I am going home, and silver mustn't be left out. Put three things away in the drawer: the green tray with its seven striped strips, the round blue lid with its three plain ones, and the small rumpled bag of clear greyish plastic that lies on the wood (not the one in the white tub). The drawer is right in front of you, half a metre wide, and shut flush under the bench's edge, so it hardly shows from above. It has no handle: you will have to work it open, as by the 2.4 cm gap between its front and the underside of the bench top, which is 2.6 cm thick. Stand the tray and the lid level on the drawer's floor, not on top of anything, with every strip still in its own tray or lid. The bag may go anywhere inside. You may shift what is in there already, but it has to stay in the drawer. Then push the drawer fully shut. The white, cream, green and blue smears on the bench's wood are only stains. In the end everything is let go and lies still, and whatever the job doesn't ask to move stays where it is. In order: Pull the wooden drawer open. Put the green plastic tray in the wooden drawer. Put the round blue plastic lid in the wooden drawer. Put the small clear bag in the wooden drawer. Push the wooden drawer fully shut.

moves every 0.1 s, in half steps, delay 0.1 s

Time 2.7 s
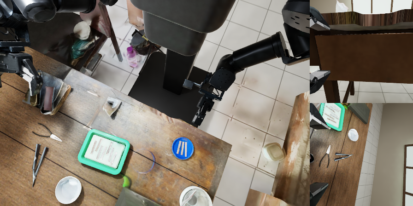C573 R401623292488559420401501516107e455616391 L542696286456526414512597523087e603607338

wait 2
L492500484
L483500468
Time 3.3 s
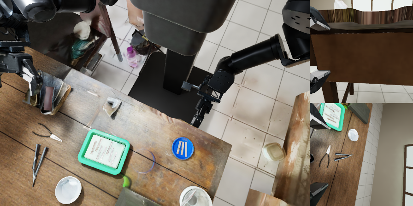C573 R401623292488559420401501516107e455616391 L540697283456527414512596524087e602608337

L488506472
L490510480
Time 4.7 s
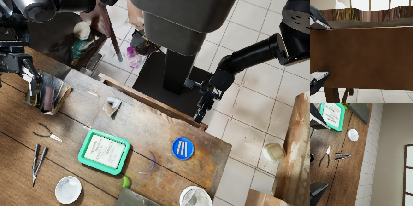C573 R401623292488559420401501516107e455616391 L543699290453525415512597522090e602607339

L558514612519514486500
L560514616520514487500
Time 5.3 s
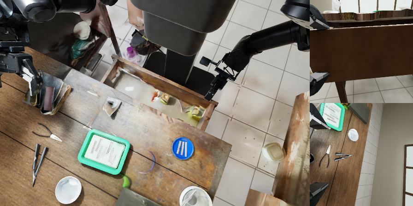C573 R401623292488559420401501516107e455616391 L557699317445540427525592531091e612598343

L558510608518516487500
L554510598518514487500
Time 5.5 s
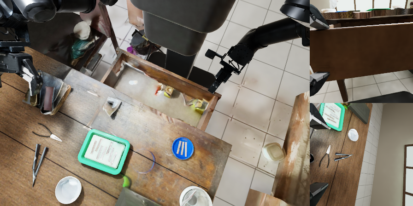C573 R401623292488559420401501516107e455616391 L562699326442544431530590533092e614596345

L545510580515510490500
L539508566514508492500
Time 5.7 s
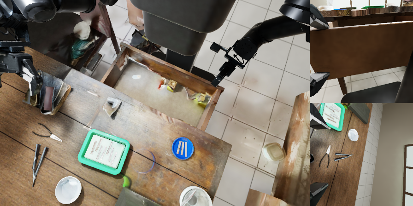C573 R401623292488559420401501516107e455616391 L566700334441548435533588535093e615594346

L530508548509506492500
L522508536507504493500
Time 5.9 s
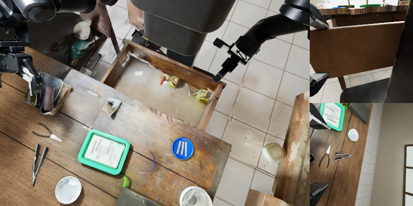C573 R401623292488559420401501516107e455616391 L569700339440551438535586536093e615593346

L515508521506502494500
L510508513504502495500
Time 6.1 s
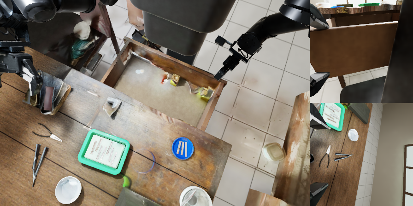C573 R401623292488559420401501516107e455616391 L570700341440552439536586537093e615592347

L508508509
L508508509
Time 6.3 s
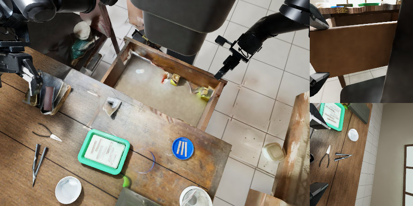C573 R401623292488559420401501516107e455616391 L570700342440552439537586537093e615592347

L508508509
L508508509
L508508509
L508508509
R519514481508486505460 L508482509505500497514
R537526465514472508460 L508456509505500497508
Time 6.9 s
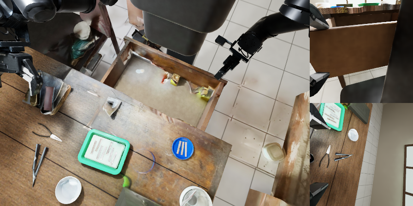C573 R401623292489560421401500514104e454616391 L571699342440553440537585537094e616591347

R556540446520456513460 L503414505504500500505
R565548434525448517460 L497392499507498500500
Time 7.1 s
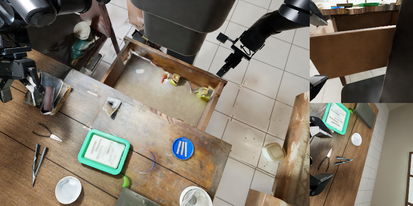C573 R406626288496564423400497503073e447615391 L571694342441555441538584539101e620587346

R570552431528444518461 L479392473524488501500
R569548429528444518472 L460400447540480503500
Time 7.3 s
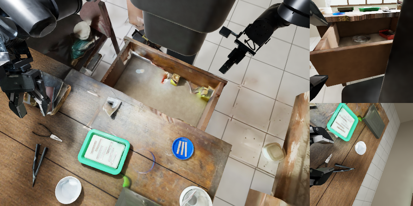C573 R413632281506571430402492484048e437612389 L570684342442558443538581544101e627579342

R566548428526444519488 L444424422546476506500
R563546428526444519500 L439450418552474508500
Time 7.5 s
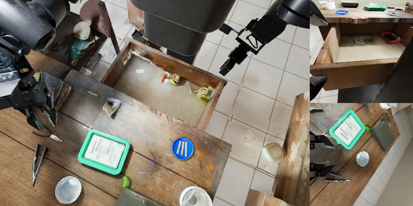C573 R420637275515578439407489464030e425609382 L566676336447567448533573560101e633572334

R563544428524444520500 L434462409552474508500
R561540424524444520500 L432462406551474506500
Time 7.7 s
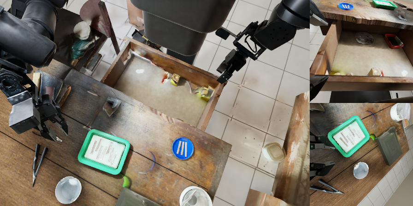C573 R428643268522584450417489445028e417605372 L561673329450576458526559576101e636568326

R560542422523444518500 L430462402549474507500
R558540419522446520500 L428462396546474506500
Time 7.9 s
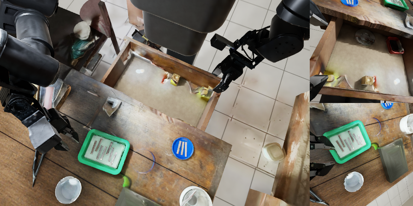C573 R435648262525590463430491429028e412602360 L554670322453583470517542589101e637567318

R560538422523448518500 L426466381543476504500
R561538424523448518500 L422466367539478502500
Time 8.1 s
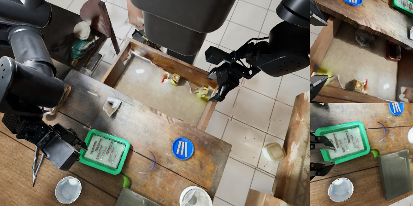C573 R441653255526594476446494416028e412599347 L548667314455588483508522597101e636568312

R543526440516462514500 L423470354525480499500
R530516458509474511500 L424472347516484495500
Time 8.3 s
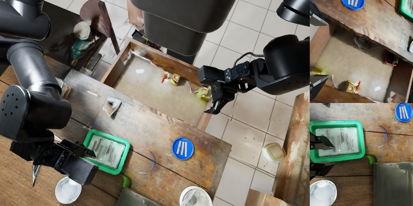C573 R447657249524596488461498408028e415596335 L542665303458591495501506600101e634574311

R512506478504488507500 L426478348507490493500
R506500491 L427482345499494491500
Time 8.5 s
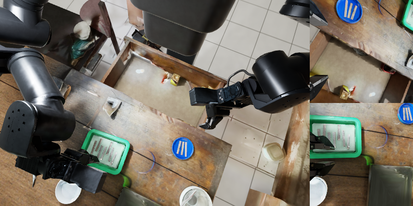C573 R449659246522597492468500405028e417595329 L536664291462592500496499600101e627585308

L439488364496498490500
L448490382495500492500
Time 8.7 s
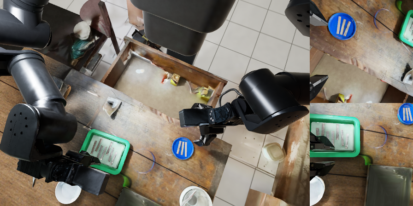C573 R450659245521597493469500405028e418594328 L531663278466594500495498600101e619595298

L465494413495500492500
L473494437496500493500
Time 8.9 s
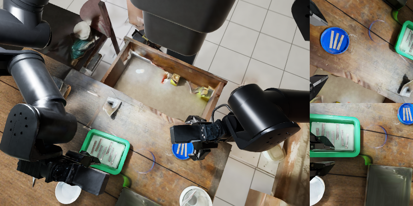C573 R450659245521597493469500405028e418594328 L526663267469595499494499600101e612598290

L485496469
L494496487
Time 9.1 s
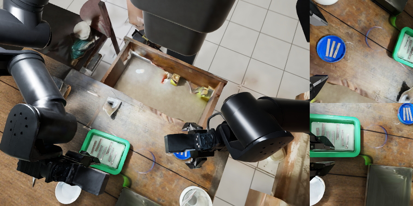C573 R450659245521598493469500405028e418594328 L524662262471596498495500600101e608599285

hold
hold
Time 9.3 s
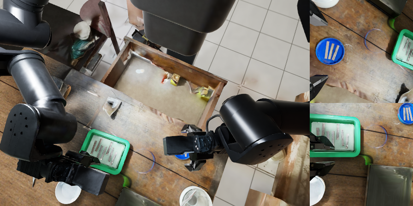C573 R450659245521598493469500405028e418594328 L524662262471596498494500600101e607599284

hold
R497520499 L502522499
R496540498 L501542497
R501542502 L504554500
